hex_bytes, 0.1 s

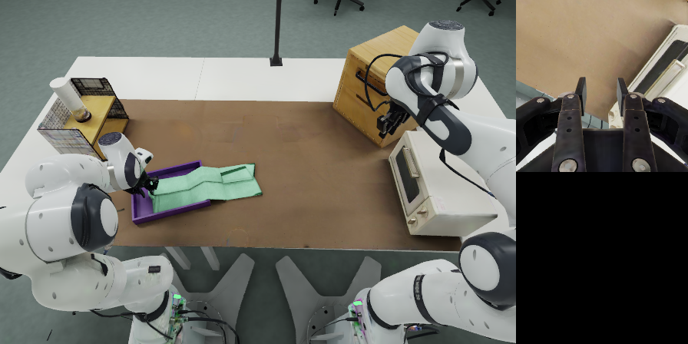R 408 670 607, 0 100 0, 87 0 49, 33. L -460 979 564, 0 100 0, 96 0 26, 32. Camera 1008, -1 83 56, 100 1 0

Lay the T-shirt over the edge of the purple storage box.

8008008008008008009FB801804750800800800A49
